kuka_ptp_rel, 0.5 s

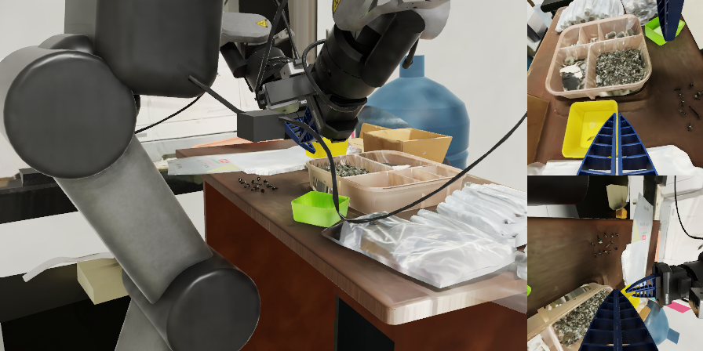R joints -29 -68 68 -131 132 -24 -11, 215 -24 94, 11 73 -67, 10 66 74, 0. L joints -14 38 -21 -95 -96 -68 -2, 299 73 49, -1 -77 -64, -99 11 -12, 2. Camera -297 -723 267, 51 82 -26, 85 -53 0

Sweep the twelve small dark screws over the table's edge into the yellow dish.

L: PTP_REL {A1 0.81, A2 1.30, A3 0.81, A4 -2.72, A5 0.41, A6 -0.55, A7 -1.59}
L: GRIP(0.0)
